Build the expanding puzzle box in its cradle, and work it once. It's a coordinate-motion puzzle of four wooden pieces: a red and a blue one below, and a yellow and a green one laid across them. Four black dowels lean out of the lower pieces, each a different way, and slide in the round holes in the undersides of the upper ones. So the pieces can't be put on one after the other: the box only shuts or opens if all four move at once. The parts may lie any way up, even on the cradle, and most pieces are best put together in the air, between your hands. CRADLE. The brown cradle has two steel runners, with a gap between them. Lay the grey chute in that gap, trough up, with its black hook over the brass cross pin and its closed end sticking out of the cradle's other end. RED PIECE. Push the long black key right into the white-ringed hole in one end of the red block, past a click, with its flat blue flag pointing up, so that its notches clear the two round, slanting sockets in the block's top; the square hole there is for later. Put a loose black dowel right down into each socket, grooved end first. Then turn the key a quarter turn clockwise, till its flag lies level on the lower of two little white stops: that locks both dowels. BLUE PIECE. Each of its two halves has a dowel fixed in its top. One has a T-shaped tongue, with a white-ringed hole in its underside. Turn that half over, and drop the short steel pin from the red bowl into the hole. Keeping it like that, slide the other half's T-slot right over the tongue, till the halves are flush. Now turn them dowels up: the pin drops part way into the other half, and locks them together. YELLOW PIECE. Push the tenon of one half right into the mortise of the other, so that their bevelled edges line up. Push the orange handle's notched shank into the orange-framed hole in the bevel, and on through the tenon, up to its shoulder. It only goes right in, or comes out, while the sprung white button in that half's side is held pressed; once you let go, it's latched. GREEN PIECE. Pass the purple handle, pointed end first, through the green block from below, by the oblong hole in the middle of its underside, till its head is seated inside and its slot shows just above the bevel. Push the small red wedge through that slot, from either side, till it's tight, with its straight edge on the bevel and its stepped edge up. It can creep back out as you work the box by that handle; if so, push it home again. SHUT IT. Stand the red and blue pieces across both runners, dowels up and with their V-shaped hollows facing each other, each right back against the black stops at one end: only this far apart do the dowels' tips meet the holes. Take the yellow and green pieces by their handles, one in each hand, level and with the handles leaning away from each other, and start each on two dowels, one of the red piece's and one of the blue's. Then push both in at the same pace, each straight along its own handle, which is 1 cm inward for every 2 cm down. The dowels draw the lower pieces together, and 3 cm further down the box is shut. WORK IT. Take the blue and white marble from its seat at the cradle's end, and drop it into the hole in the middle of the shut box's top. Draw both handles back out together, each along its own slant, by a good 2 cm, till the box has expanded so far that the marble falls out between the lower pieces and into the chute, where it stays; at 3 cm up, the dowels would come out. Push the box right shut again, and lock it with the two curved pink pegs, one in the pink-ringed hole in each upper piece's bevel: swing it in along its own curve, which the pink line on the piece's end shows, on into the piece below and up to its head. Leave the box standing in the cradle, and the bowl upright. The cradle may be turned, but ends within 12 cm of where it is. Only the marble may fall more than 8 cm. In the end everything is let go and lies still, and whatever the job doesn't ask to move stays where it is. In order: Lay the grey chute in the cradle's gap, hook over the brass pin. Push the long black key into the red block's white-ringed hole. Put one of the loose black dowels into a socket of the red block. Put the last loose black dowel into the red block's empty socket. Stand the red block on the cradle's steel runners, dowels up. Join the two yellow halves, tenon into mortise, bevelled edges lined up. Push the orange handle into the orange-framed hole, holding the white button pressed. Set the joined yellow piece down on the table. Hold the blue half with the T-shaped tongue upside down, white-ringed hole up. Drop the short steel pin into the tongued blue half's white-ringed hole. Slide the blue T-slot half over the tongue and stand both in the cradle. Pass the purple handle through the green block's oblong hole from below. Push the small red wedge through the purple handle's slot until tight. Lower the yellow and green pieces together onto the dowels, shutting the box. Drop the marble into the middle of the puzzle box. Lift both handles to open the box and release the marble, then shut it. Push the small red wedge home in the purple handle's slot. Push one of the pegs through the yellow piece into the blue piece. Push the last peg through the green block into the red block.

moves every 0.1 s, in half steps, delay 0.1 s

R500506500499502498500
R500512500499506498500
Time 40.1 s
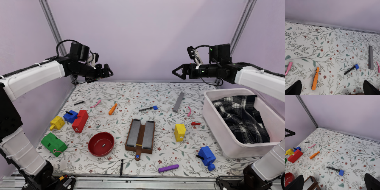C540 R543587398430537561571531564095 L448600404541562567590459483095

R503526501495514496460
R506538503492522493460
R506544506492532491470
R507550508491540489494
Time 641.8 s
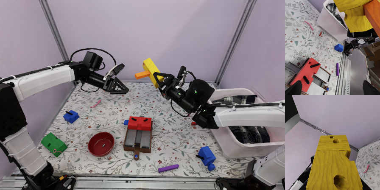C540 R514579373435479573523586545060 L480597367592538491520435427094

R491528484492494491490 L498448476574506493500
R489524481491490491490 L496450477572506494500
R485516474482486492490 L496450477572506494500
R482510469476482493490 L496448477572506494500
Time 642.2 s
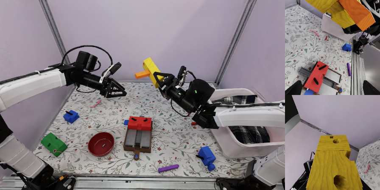C540 R514578373435479573522587545060 L478594364591541501519459411094

R475504459464474493490 L496448477571506492500
R468506451457468492490 L496448477571506492500
R459514443448460488490 L495446480574506493500
R454524439442456487490 L495446480574506493500
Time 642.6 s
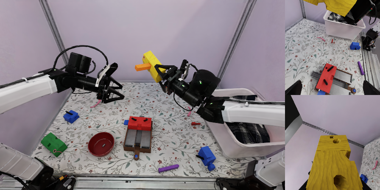C540 R514568371432481571514591538060 L476592361591540511519485403094

R450534436438454484490 L495446480574506493500
R451540433436452483490 L496446477574504493500
R450542432436452483490 L496444477572504494500
R454540430434452484490 L496442477574504493500
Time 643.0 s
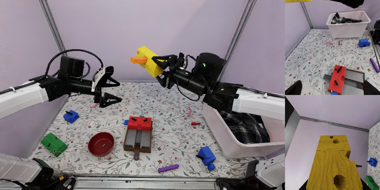C540 R509560366422491562505598521060 L474590359591536521517513402094

R456536429435452486490 L495442480574504493500
R456538429435452486490 L494444481572504494500
R455546436436454483490 L495444478572504494500
R454556443435456482490 L495442478572504494500
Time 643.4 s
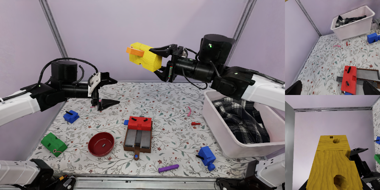C540 R505550358412498547498600501060 L472587356591529530516541410094

R457566451438460480490 L494442476573504491500
R463568454443464479490 L494442476573504491500
R470570462452470479490 L496442477571504492500
R474570469461474480490 L498440476570504493500
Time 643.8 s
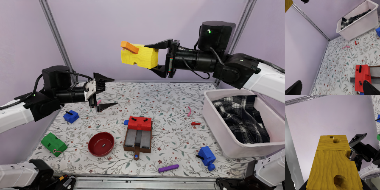C540 R501547353406505533498598481060 L470585354591521536515564425094

R477572476470480480490 L507440480564504492500
R481576483478486480490 L515446485558502493500
R484574488480488481490 L520450491544502493500
R485570490483490482490 L520456495535502492500
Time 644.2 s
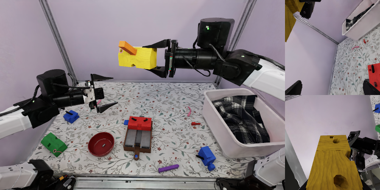C540 R500547351404507527500596473060 L471582352591513539514579441094

R483570491485490481490 L521460500526502493500
R483570491485490481490 L521466500518502492500
R484570493486490483490 L521468500516502491500
R484568493486490483490 L514464497513502490500
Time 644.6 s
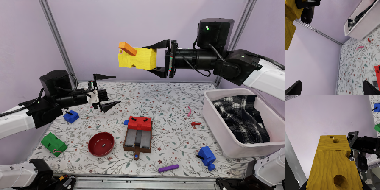C540 R500547350404508527500596472060 L473581353591509539513585449094

R484566493486492483490 L509462495513502490500
R484566493486492483490 L505462493511504491500
R484568493486492483490 L506462490511504491500
R484566493486492483490 L506462490511504491500
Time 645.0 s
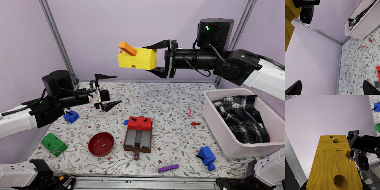C540 R500547350404508527500596472060 L475581354591509540514586451094

R484566493486492483490 L506462490511504491500
R484568493488492482490 L506462490510504490500
R484566493488492482490 L506462490509504491500
R484568493488492482490 L506462490509504491500
R484566493488492482490 L506464490509504491500
R484566493488492484490 L506464490509504491500
R484566493488492484490 L506464490509504491500
R484566493488490484490 L506464490509504491500
R484566493488490482490 L506464490509504491500
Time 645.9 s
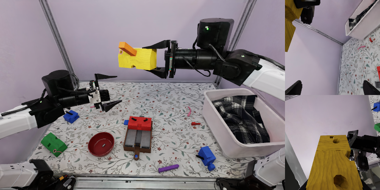C540 R500548350404508527501596472060 L475581354591508540514586451094

R484566493488492484490 L504466491508504493500
R484566493488492484490 L502472492506502494500
R484566493488492484490 L500476496504502495500
R484566493488492484490 L500478496504502495500
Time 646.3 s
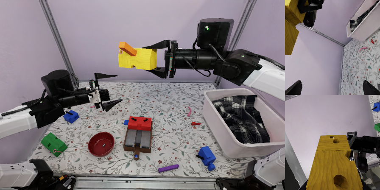C540 R500548350404509527501596472060 L475579353592506539515587453094

R484566493488492484490 L500478496504502495500
R484566493488492484490 L499480498
R485564494488492484490 L498480497
R487562498488494484490 L498482497
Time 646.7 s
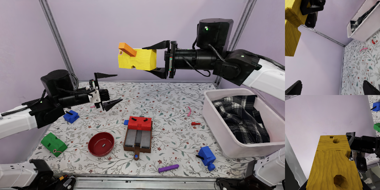C540 R500549350404510526502596471060 L475579353592505539515587453094

R492550498490494487490 L498482497
R495534496495496491490 L499482498
R497524495497496495490 L499482498
R497522495 L499482498
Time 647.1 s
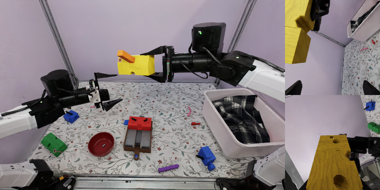C540 R499553350404515524506594467060 L475579353592505539515587453094

R489544497494494490490 L498482497
R473584497489490476490 L498482497
R466604496485488469490 L499482498
R472594495486490471490 L498484497
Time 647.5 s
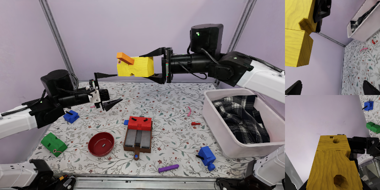C540 R497557351404518522510593466060 L475579353592505539515587453094

R484560488489492481490 L499484498
R496520481497492490490 L501478493504502495500
R496512481497492495490 L502476492506504494500
R496510484499494494490 L502476492506504494500
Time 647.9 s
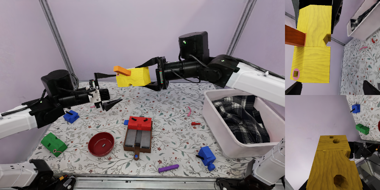C540 R495566352406527520518590461060 L475579354591506541515586452094

R496508484498494497490 L504478491505504497500
R496508484498494497490 L504478491505504497500
R496508484498494497490 L504478491505504497500
R496508484498494497490 L502478492505504497500
R496508484498494497490 L504478491505504497500
R496508484498494497490 L502478492505504497500
R496508484498494497490 L502478492505504497500
R496508484498494497490 L502478492505504497500
R496506484498494497490 L502478492505504497500
R496506489 L504478491505504497500
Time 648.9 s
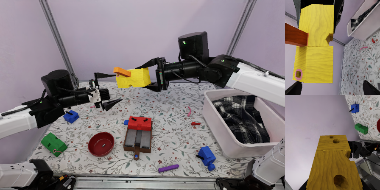C540 R495566351406528519519590461060 L475579354591506541516586452094

R499502494 L503480489505504497500
R498504497 L503484489505504497500
R498506497 L503488489505506497500
R498506497 L503488489505504497500
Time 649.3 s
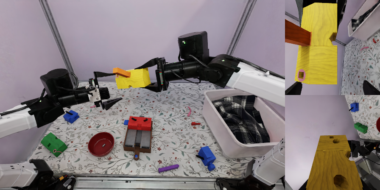C540 R495566350406528518519590462060 L475578354591505541516587453094

R498506497 L503488489505506497500
R498506497 L503488489505504497500
R498506497 L503488489505504497500
R498506497 L503488489505504497500
R498506497 L503488489505504497500
R498506497 L503488489505504497500
R498506497 L502488492505504497500
R499506498 L502488492503504498500
R499508498 L497480486507508492500
R497508499 L485462474514516481500
R497508499 L479454466519522476500
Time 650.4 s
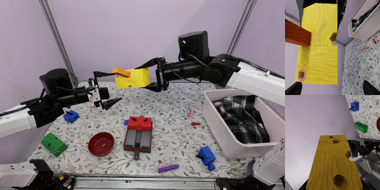C540 R495565350405528517519590462060 L475577353591504541517587453094

R499512503 L481460470518520479500
R503514510 L487480477511514487500
R504502516503506501490 L492518502
R506492515505506504490 L495544519487496505500
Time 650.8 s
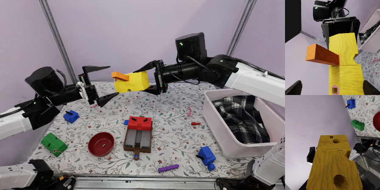C540 R494568348406531514523589460060 L473566346595487529523591464094

R506490515505506504490 L494552526482494508500
R506490515505506504490 L493556529480492509500
R507490517505506504490 L493556529480492509500
R507490517505506504490 L494556531480490509500
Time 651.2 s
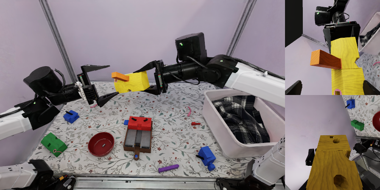C540 R494568348406531514523589460060 L474565345595486526523591465094

R506490515505506504490 L493556532480490509500
R506490515505506504490 L493556532480490509500
R506490515505506504490 L493556532480490509500
R507490517505506504490 L493556532480490509500
R507490517505506504490 L493556532480490509500
R506490515505506504490 L493556532480490509500
R506490515505506504490 L493556532480490509500
R506490515505506504490 L493554532480490509500
R506490515505506504490 L495552528482490508500
R506490515505506504490 L498542522483494507500
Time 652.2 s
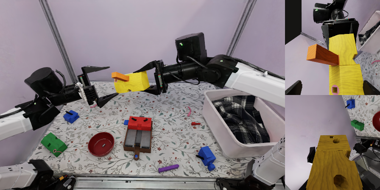C540 R494568348406531514523589460060 L473566346595487528522591464094

R506492515505506504490 L500532516487494505500
R505492513505506504490 L500528516489494504500
R503490510505504504490 L500528516489494504500
R505488509505504504490 L499528514490494506500
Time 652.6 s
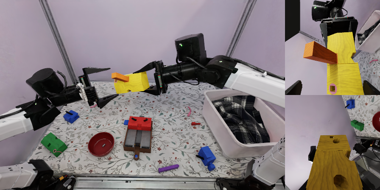C540 R494568348406531514523589460060 L473568347595489528522590462094

R505486509505504504490 L499528514490494506500
R504486507505504504490 L499528514490494506500
R504486507505504504490 L499526514491494505500
R505486509505504504490 L499526514491494505500
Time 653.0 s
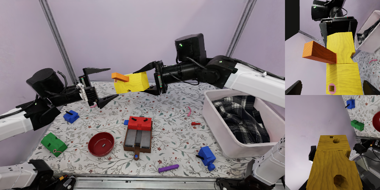C540 R494568348406531514523589460060 L473569347595489528521590461094

R505488509505504504490 L499524514493494504500
R504486507505504504490 L498520513493496504500
R504486507505504504490 L498520513493496504500
R505488509504504503490 L500518512493496504500
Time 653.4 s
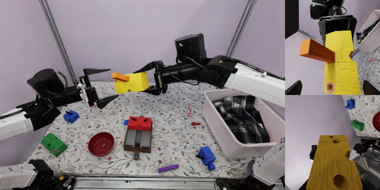C540 R494568348406531514523589460060 L473569347595490529521589461094

R504488507504504503490 L500518512493496504500
R504488507504504503490 L500518512493496504500
R504488507504504503490 L499516510495496503500
R504488507504504503490 L499516510495496503500
R504488507504504503490 L499516510494496501500
R504488507 L499514510494496501500
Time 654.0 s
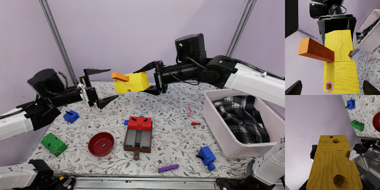C540 R494568348406531515523589460060 L473570348595491529521589460094

R505488504 L499514510495496503500
R504488503 L499514510497496502500
R504488503 L499514510497496502500
R504488503 L499514510497496502500
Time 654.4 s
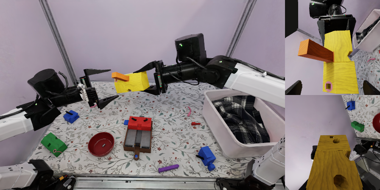C540 R494568348406531515523589460060 L473570348595491529521589460094

R504488503 L499512510497496502500
R504488503 L499514510497496502500
R504488503 L499512510
R503488501 L498510508
R503488501 L498510508
R502488499 L499508507
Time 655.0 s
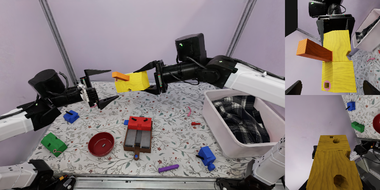C540 R494568349406531516522589460060 L473571348595491530521589459094

R502488499 L499508507
R501490497 L499508507
R501488497 L502510508496498500500
R501490497 L505512509494498501500
R501490497 L516514512494498501500
R501490497 L522514511493498499500
R501490497 L532510512493498499500
R501490497 L535500510
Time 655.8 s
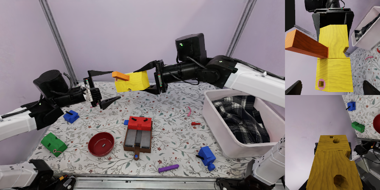C540 R494568349406531516522589460060 L475574350595494531520588456094

R501490497 L527490508
R501490497 L523478508
R501490497 L521466504505500493500
R501490497 L524464502505502493500
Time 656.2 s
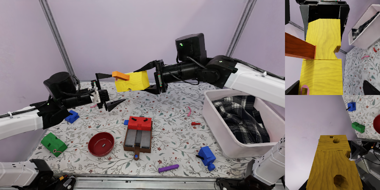C540 R494568349406530517522589461060 L478578352595497532519586453094

R501490497 L522464502505502493500
R502490495 L521462500506502494500
R501490497 L522462499506502494500
R501490497 L520462498506502494500
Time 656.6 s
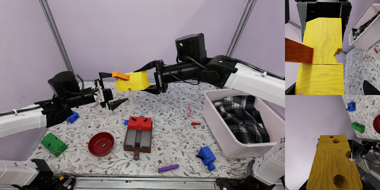C540 R494568349406531517522589461060 L481578353595497532519586453094

R500490496 L516466500506502494500
R502490495 L512466500506500494500
R503490496 L510466497508502493500
R501490497 L509466495508502493500
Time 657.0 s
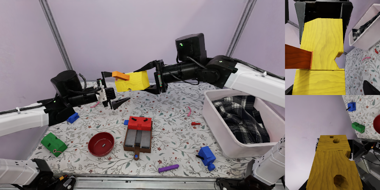C540 R494568349406531517522589461060 L483577353595497532519586453094

R502490495 L509466495508502493500
R502490495 L506464494508502493500
R500490496 L506464494508502493500
R502490495 L506464494508502493500
R502490495 L506464494508502493500
R502490495 L506466494508502493500
R501490497 L506464494508502493500
R502490495 L506466494508502493500
R501490497 L506466494508502493500
R501490497 L506464494508502493500
R501492497 L506466494508502493500
R501492497 L506466494508502493500
R501492497 L506466494508502493500
R501492497 L506466494508502493500
R501492497 L506466494508502493500
R501492497 L506468494506502494500
R501494497 L503474496504502495500
